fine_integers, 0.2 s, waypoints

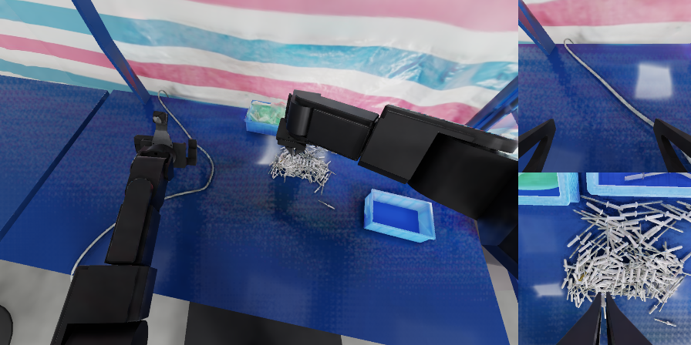R 592 -80 59, -2 0 -100, -24 -97 0, 4. L 616 252 77, 85 5 -52, -1 -99 -13, 99. Base. Camera 221 23 584, 50 -1 -86, -1 -100 1
59219,-8040,5877,31150,-3856,-275,446,61569,25243,7661,-26481,1113,-14861,9910,0,0,0

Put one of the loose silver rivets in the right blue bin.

59141,-8229,5988,31138,-3873,-285,0,61574,25243,7669,-26477,1113,-14868,9910,0,0,-1
